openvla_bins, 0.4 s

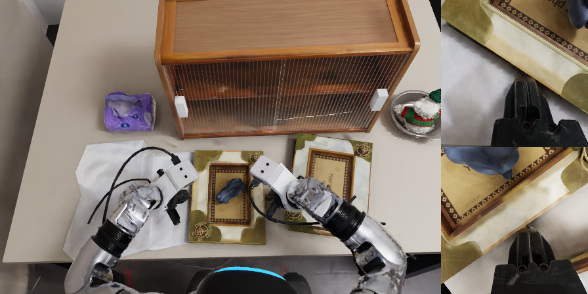R 113 119 880, -35 17 92, 51 -79 34, 0. L -77 114 889, 52 8 85, 51 77 -38, 0. Camera 860, -6 -45 -89

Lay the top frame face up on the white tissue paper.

126 120 111 127 130 128 0 128 119 110 128 127 129 0
